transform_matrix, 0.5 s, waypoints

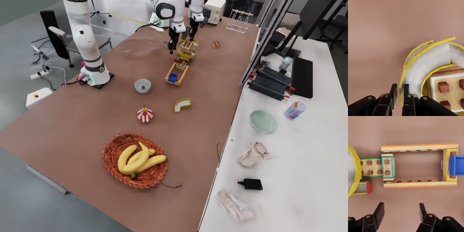R 419 -158 187, 0 0 -100, 9 -100 0, 61. L 464 123 159, 0 0 -100, -3 -100 0, 15. Camera 851 -1151 851, -20 55 -81, 90 43 7
right matrix: 0.996 0.087 0.000 0.419 0.087 -0.996 -0.003 -0.158 0.000 0.003 -1.000 0.187; gripper: 0.061
left matrix: 0.999 -0.034 0.005 0.464 -0.034 -0.999 0.000 0.123 0.005 0.000 -1.000 0.159; gripper: 0.015

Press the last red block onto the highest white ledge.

right matrix: 0.980 0.197 0.002 0.381 0.197 -0.980 -0.002 -0.100 0.001 0.002 -1.000 0.168; gripper: 0.081
left matrix: 1.000 -0.027 0.003 0.469 -0.027 -1.000 -0.001 0.132 0.003 0.001 -1.000 0.198
